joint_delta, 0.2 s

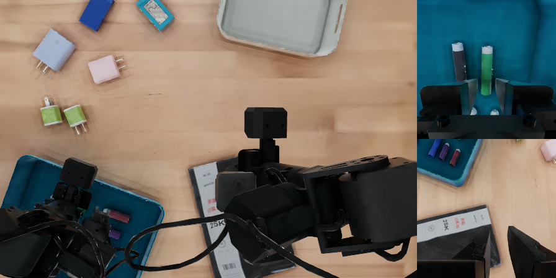R joints 15 99 92 -55 7 12, -76 -42 211, 1 49 -87, 100 -2 1, 16. L joints -31 99 53 -42 0 -11, -149 220 17, -1 -2 -100, 93 -36 0, 23. Camera 4 -3 858, -4 -1 -100, -1 -100 1

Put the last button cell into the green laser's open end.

R500500500500500500501 L500493512478499488501
